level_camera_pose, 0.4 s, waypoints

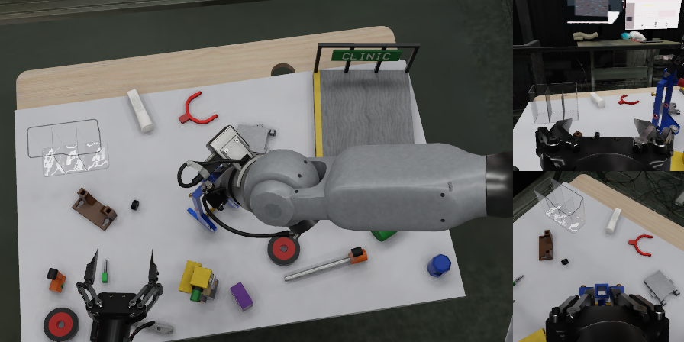R -78 1094 391, -38 86 33, 67 1 74, 20. L -217 1131 277, 1 29 96, 100 1 -1, 88. Camera 1270, 0 94 35, 100 0 0
R480774348462586533567501574020 L446783319501529596600501499088

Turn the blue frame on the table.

R480770347458586528557501582000
